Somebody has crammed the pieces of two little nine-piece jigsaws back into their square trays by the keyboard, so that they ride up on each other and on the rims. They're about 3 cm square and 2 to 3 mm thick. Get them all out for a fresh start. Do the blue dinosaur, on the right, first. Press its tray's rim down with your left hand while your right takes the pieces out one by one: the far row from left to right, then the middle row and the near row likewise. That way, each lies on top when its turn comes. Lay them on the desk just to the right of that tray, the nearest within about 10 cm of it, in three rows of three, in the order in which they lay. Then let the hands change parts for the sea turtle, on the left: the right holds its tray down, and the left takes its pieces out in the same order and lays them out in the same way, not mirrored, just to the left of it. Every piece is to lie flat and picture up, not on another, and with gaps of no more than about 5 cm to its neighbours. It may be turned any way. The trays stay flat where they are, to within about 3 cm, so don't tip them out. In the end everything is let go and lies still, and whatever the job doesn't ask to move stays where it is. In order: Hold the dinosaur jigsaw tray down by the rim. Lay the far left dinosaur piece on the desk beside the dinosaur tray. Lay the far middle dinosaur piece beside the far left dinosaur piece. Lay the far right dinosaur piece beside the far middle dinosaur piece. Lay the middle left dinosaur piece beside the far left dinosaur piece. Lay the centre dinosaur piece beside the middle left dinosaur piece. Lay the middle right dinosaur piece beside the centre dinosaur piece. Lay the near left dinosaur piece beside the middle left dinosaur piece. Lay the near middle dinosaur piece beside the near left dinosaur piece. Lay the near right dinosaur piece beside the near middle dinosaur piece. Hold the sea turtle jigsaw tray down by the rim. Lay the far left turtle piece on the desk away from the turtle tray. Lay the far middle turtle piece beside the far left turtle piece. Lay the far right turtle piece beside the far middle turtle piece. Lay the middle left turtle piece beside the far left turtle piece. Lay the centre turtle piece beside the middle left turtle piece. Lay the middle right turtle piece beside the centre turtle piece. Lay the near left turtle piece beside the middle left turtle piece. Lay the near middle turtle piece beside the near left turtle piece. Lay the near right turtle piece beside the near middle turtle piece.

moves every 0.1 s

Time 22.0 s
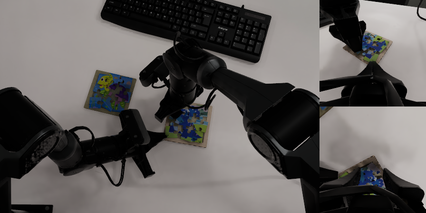C571 R510711323500600491568507573048 L500710305578553534540500408000

R500502499500500499495 L497504499
R500502498500500499495 L497504499
R500502498500500499495 L498504499
R500502498500500499495 L498504499
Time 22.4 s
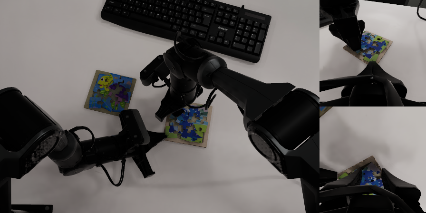C571 R510711324500600492568506573042 L500710305578553534540500408000

R500502498500500500495 L498504499
R500502497499500500495 L498504499
R500501497499499500495 L498504499
R500501498499499500495 L498504499
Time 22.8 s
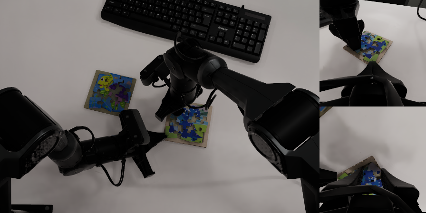C571 R510711324500600492568506573039 L500710305578553534540500408000

R500501498499500500509 L498504499
R499494500500499500500 L498503499
R498488502500498500500 L498503499
R498484501 L498504499
